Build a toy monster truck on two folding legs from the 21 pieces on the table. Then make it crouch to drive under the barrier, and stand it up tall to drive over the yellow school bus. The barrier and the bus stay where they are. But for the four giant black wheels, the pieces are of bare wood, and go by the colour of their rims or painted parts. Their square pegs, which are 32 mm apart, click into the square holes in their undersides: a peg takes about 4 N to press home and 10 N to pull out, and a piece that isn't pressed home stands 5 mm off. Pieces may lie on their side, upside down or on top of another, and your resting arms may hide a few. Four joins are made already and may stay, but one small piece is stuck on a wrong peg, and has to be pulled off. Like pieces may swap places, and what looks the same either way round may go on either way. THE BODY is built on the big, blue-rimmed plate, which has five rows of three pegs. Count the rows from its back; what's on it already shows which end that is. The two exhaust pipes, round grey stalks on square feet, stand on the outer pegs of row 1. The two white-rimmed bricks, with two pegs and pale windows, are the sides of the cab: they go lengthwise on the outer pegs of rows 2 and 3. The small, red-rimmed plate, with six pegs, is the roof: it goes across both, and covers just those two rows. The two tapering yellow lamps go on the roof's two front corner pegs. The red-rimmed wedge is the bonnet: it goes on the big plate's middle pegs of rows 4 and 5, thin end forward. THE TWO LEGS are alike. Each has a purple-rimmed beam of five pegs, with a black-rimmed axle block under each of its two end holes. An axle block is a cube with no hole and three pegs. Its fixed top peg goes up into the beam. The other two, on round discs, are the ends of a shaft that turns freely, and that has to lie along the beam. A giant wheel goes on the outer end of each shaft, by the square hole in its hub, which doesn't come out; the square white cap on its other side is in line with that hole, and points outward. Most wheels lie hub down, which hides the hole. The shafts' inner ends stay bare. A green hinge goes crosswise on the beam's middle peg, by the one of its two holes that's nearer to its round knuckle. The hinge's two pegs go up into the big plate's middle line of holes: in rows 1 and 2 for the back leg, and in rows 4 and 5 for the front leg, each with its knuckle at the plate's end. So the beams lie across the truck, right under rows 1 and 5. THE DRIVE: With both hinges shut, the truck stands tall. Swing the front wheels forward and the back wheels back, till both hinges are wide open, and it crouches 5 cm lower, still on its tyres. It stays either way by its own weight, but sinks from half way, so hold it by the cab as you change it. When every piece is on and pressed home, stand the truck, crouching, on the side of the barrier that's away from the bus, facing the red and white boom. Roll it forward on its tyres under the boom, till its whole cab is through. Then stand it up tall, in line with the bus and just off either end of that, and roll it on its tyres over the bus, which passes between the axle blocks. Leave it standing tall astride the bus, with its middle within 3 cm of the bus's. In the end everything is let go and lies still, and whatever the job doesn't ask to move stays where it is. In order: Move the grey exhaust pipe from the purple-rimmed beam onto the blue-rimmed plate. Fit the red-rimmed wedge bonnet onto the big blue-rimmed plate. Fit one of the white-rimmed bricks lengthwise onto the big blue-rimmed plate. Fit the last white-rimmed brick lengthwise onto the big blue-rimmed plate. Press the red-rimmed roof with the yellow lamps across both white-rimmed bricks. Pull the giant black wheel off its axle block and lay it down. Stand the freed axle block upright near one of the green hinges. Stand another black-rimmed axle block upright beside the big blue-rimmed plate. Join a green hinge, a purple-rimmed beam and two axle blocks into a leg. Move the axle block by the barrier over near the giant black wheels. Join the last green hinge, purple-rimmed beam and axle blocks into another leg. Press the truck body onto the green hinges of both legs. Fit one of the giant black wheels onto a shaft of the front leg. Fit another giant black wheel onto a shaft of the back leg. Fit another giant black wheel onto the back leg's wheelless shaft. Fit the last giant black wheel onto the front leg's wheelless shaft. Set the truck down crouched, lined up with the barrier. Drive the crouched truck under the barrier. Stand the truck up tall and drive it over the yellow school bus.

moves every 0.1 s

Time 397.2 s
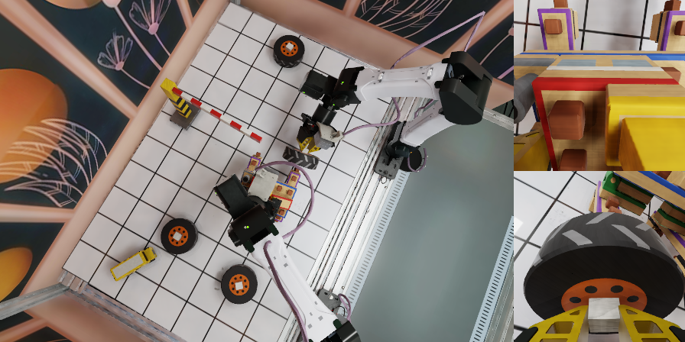C579 R539707308461555426410460517020 L506694266518590539592498461063

L502522485489498497490
L502522485488498497490
L502522485489498497490
L502522485489498497490
R500503501501501500490 L502522485489498497490
R499505503500502500490 L502522485489498497490
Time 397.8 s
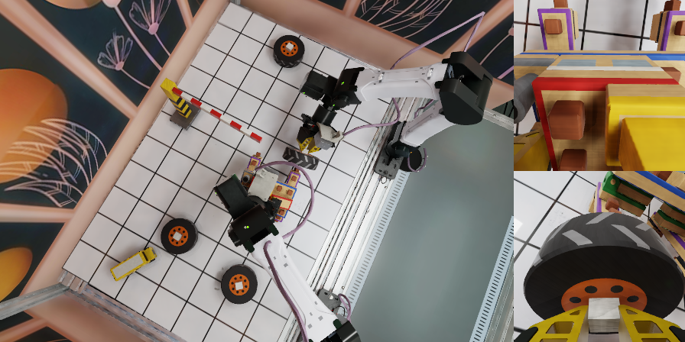C579 R539707307461555426410459518020 L506694266518590539592498461063

R498506500 L502522485488498497490
R497505498 L502522485489498497490
R497503499 L502522485489498497490
R498502500 L502522485489498497490
